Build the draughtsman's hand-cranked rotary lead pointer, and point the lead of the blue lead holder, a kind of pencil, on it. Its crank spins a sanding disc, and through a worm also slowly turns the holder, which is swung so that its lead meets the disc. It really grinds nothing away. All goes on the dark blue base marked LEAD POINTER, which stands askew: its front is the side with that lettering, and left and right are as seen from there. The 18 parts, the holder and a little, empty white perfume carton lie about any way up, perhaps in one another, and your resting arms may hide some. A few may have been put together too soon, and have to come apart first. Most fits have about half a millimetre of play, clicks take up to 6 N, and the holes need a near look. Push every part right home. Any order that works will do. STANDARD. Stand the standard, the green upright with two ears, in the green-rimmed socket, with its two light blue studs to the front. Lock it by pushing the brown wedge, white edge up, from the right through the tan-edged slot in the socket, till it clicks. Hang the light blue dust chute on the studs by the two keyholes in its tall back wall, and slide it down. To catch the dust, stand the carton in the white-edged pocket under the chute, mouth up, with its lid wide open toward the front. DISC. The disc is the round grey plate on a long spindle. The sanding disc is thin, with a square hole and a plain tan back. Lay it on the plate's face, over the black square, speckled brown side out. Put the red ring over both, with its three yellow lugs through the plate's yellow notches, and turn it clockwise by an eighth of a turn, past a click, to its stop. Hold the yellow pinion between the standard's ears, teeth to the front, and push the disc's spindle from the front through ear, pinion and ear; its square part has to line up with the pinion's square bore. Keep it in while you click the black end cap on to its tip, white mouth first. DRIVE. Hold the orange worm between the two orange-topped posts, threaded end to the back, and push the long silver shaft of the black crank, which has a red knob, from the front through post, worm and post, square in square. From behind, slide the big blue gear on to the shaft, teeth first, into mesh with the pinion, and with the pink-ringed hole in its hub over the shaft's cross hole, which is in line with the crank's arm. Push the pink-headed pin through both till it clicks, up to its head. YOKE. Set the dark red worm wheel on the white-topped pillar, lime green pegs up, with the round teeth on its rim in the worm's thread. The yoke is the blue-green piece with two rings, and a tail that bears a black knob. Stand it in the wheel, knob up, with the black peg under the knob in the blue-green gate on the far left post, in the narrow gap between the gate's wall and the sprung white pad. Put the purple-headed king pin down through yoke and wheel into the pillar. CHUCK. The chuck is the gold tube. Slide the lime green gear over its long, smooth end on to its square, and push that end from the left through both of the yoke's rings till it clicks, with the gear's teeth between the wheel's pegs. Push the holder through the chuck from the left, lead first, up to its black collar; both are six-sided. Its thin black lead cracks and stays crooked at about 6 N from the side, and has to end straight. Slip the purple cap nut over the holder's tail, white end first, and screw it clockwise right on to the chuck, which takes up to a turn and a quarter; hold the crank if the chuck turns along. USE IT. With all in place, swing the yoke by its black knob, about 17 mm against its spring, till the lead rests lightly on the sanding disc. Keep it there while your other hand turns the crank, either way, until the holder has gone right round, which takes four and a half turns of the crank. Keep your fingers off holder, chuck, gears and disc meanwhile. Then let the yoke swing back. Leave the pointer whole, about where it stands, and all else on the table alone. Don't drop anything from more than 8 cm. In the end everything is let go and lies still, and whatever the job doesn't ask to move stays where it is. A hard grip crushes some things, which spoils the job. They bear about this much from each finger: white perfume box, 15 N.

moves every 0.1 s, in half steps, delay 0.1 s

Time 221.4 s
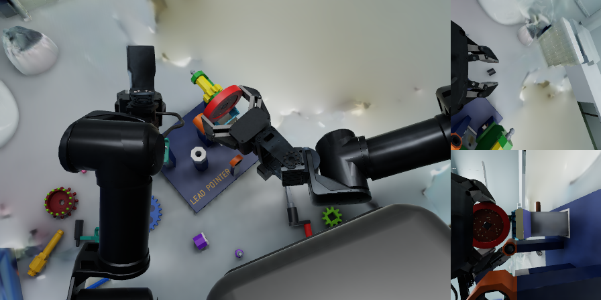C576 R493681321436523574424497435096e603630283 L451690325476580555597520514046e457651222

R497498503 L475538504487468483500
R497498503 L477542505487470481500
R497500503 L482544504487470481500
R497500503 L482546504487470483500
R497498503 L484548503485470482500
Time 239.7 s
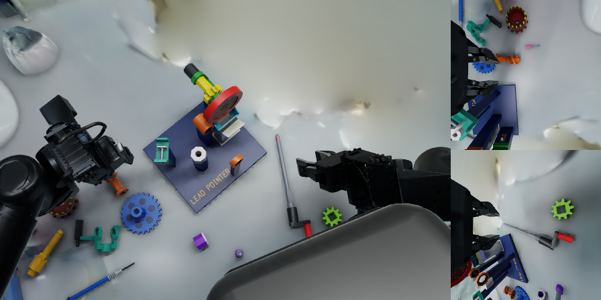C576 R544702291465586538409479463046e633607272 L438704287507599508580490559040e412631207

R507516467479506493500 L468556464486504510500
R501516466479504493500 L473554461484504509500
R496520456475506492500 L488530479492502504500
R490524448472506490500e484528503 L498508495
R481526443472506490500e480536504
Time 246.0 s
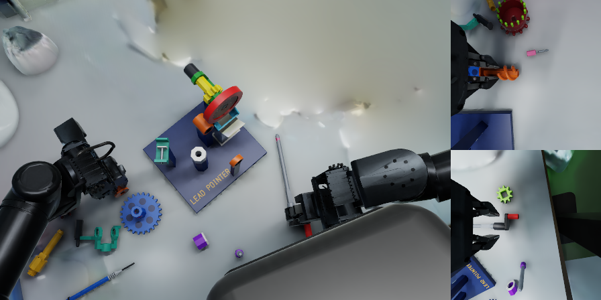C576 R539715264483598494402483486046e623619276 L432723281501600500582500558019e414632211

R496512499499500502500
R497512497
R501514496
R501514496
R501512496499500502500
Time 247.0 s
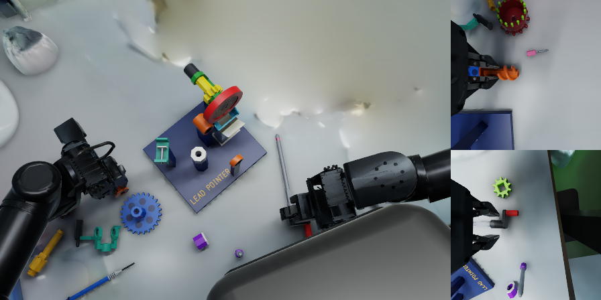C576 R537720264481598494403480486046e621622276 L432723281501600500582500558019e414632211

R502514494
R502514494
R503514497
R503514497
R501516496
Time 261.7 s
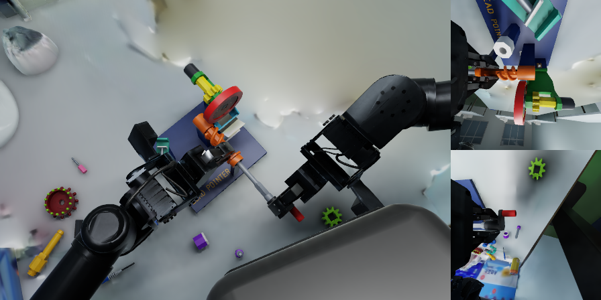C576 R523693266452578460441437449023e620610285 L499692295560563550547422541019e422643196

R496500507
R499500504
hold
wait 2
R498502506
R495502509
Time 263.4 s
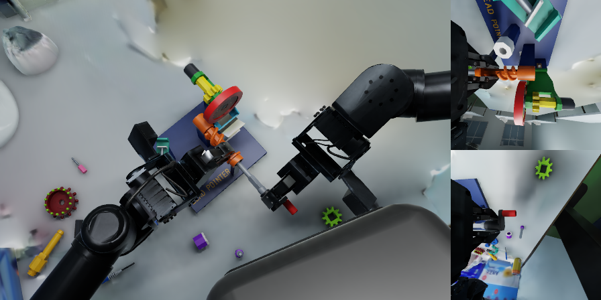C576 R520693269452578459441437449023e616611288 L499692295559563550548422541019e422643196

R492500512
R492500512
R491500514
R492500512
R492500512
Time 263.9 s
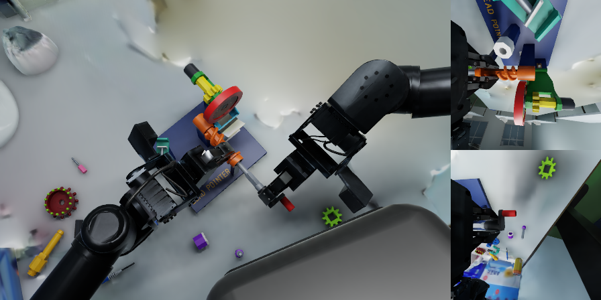C576 R519693271452578459441437449023e615611289 L499692295559563550548422541019e422643196

R491500514
R488500517
R491500514
R492500512
R491500514
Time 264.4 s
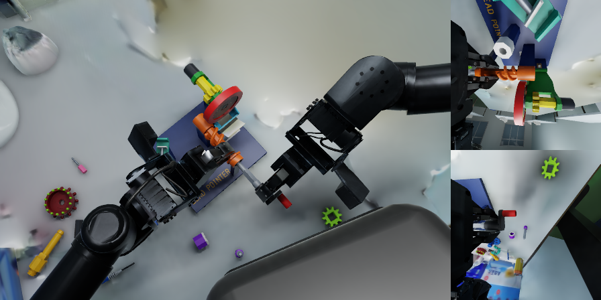C576 R517693273452578459441438449023e613611290 L499692295559563550548422541019e422643196

R490500516
R491500514
R491500514
R490500516
R488500517
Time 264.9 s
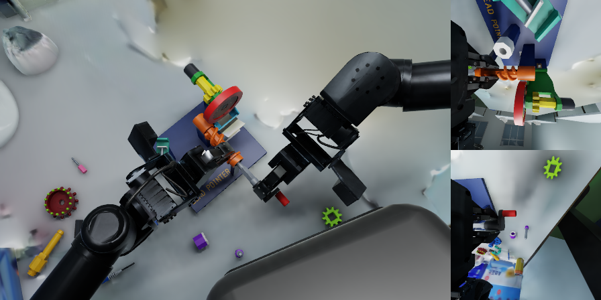C576 R516693274453578459441437449023e612611290 L499692295559563550548422541019e422643196

R490500516
R490500516
R500500500500500500490
hold
hold
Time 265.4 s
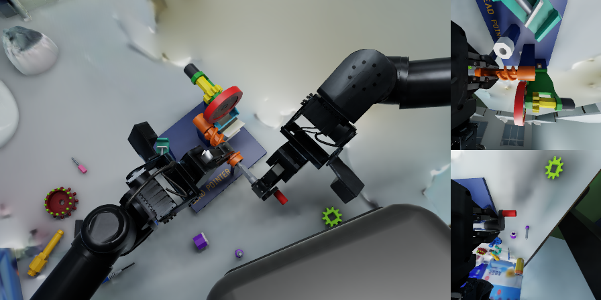C576 R515693275453578459441437449023e611612291 L499692295559563550548422541019e422643196

hold
R499498504
R496498505503502503490
R496498505
R497498503
R497498503
R497498503
R497498503
hold
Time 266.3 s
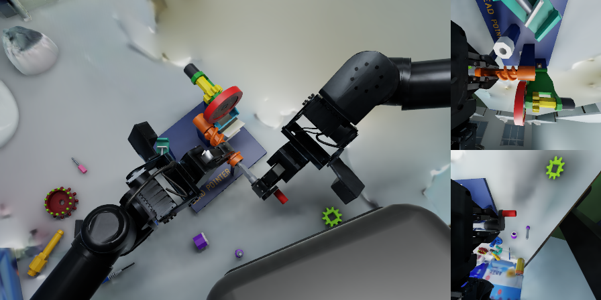C576 R515693275452578460442437448023e611611291 L499692295560563550548422541019e422643196

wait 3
R497500501
R497500503
R494500506
R491500508
R493500508
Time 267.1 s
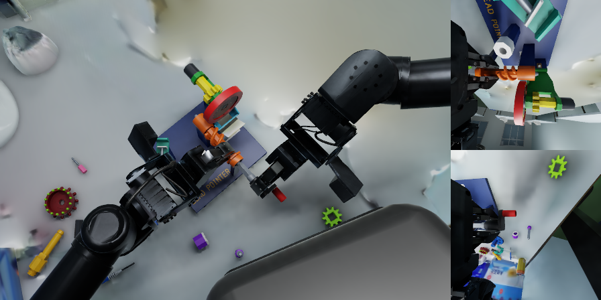C576 R514693276451578460442437449023e611611291 L499692295560563550548422541019e422643196

R494500506
R494500506
R494500506
R494500506
R494500506
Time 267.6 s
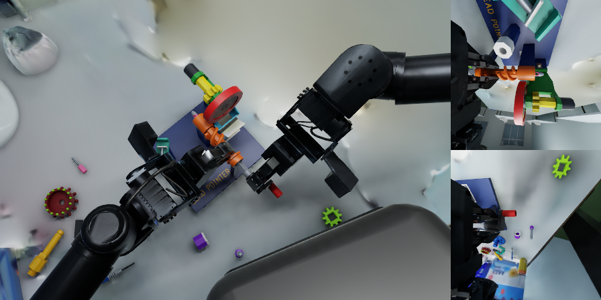C576 R512693279451578461442437449023e609612292 L499692295560563550547422541019e422643196

R494500506
R494500506
R494500506
R494500506
R494500506
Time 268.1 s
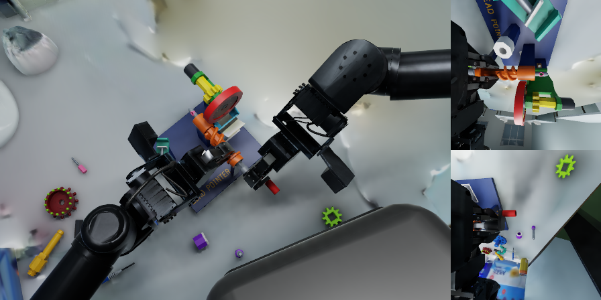C576 R511693280451578460442437449023e607612293 L499692295560563550548422541019e422643196

R494500506
R494502506
R494502506
R494500506
R494500506
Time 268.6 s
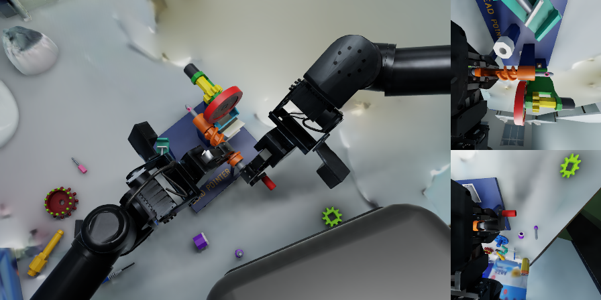C576 R509693283451578461442437449023e605612294 L499692295560563550548422541019e422643196

R494502506
R494502506
R491502508
R500500500
R500500500500500500490
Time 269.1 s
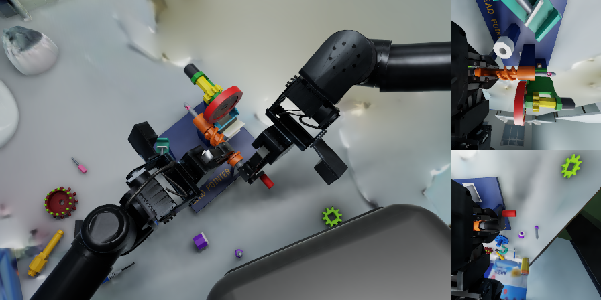C576 R508693283452578459442437449023e603612295 L499692295560563550548422541019e422643196

hold
hold
hold
hold
L502500501500500500514
L502498501500500500509
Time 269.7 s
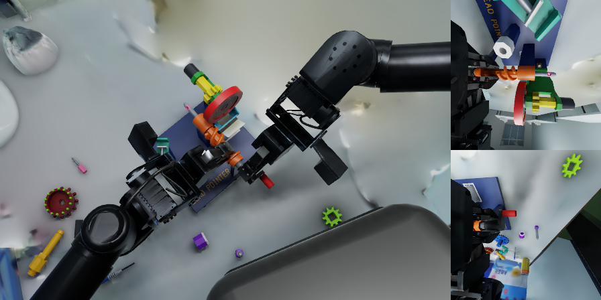C576 R508692283451577459442437449023e603612295 L499692295560563550548422541019e422643196

L502498501500500500507
L496504499
L486492491
L477482482
L469476479
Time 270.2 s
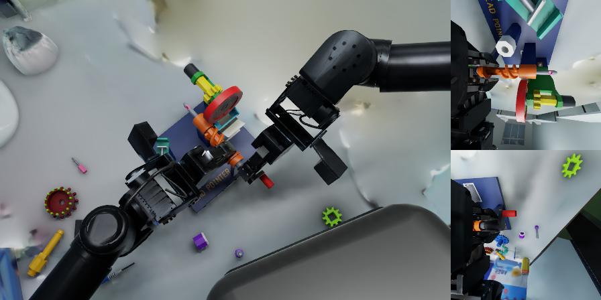C576 R508692283451577459442437449023e603612295 L498689293560562550547422540027e421642195

L469476479
L479486487
L491498495
L497504497
L496504499
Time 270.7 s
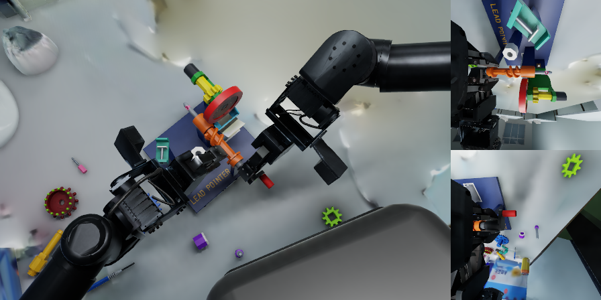C576 R508692283451577459442437449023e603612295 L494686290560562550547422540027e417639192

L496502499
L496502499
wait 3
R499500502
R496498505
R498498506
R501500503
R502502501
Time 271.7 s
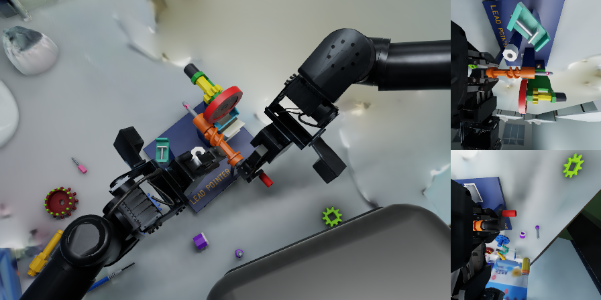C576 R508692284451577459442437449023e603612295 L494686290560563550547422541027e417639191

R502504501
R500504500
R501504498
R501502496
R499502496
R501500498
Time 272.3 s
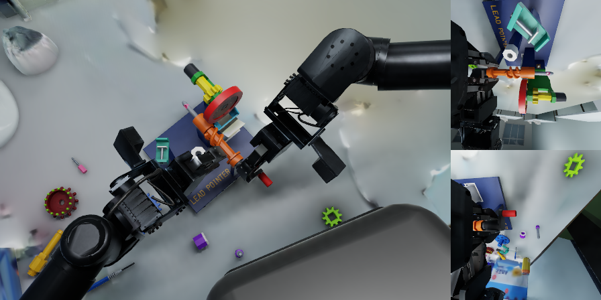C576 R508692284451577459442437449023e602612295 L494686290560563550547422541027e417639191

hold
hold
R503502499
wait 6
R498502499
R497504503
R494504504
R493502508
R500500500
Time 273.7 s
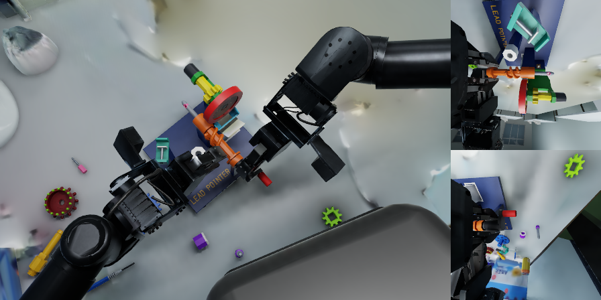C576 R507692285452577459442437449023e602612295 L494686290560563550547422541027e417639191

R500500500
hold
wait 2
R497500503
R496500507
R493498508
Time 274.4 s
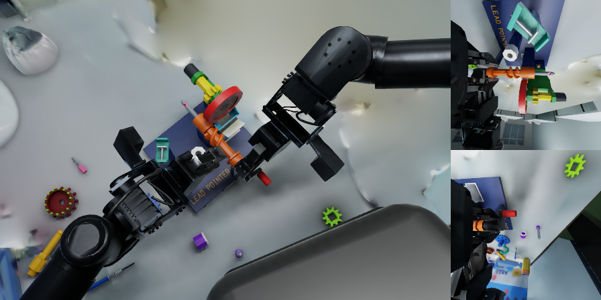C576 R507692285452577459442437449023e601612295 L494686290560563550547422541027e417639191

R495498509
R495498509
R496498507
R496498507
R495498509
R495498509
R496498507
R496498507
R495498509 L493506496504498506520
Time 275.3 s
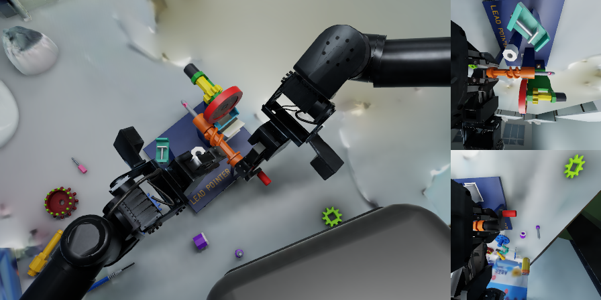C576 R507692285452577458442437449023e601612296 L494686290560563550547422541027e417639191

R495498509 L485510489508496513520
R496498507 L476516477512494521514
R496498507 L472522469514492528500
R495498509 L472526463514492528500
R495498509 L473526461516492529500
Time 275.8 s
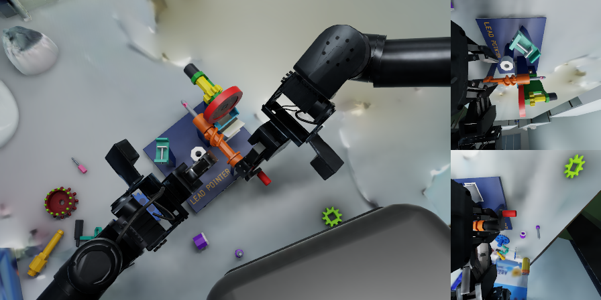C576 R507692285452577458442437449023e601612296 L486690286542566562561429535047e416637183

R496498507 L471528462516492529500
R496498507 L476530460514492528500
R495498509 L473530461514492528500
R495498509 L473530461514492528500
R496498507 L471532462514492528500
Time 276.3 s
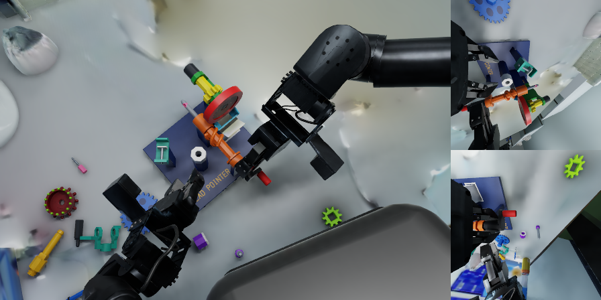C576 R507692285452577458442437449023e601612296 L478695280519564575575442530047e417636174

R496498507 L469534460514490528500
R495498509 L469536460512490527500
R495498509 L473536461512492527500
R496498507 L470534464514490528500
R496498507 L468536464513490530500
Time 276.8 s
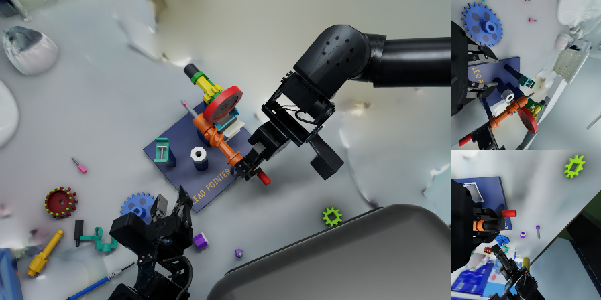C576 R507692285452577458442437449023e601612296 L468701273496553585587460529047e421637166

R495498509 L471536462513490530500
R495498509 L468534464516490529500
R496498507 L470534464514490528500
R496498507 L468536464513490530500
R495498509 L470532471514492528500
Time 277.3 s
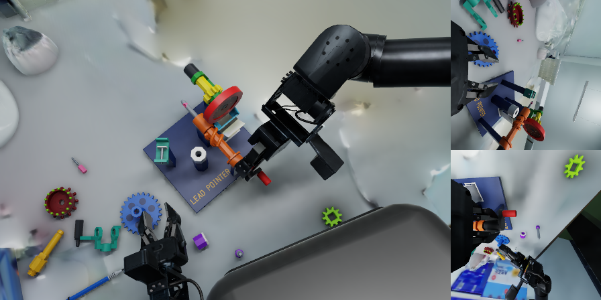C576 R507692285452577458442437449023e601612296 L459707265476535591592480533047e429641162

R495498509 L471530473511492523500
R496498507 L477522480509492518500
R496498507 L487514489503496510500
R495498509 L490512492504498508500
R495498509 L488510492505498510500e524510498
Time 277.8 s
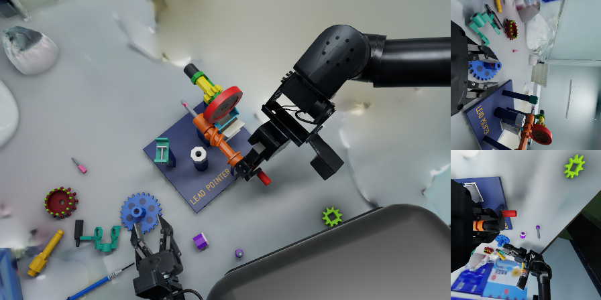C576 R507692285452577458442437449023e601612296 L453711260466522592593492536047e437646162

R496498507 L488512492503496510500
R496498507 L490510492504496508500
R495498509 L492508493504496508500
R495498509 L492508493502496507500
R496498507 L491506495502498505500
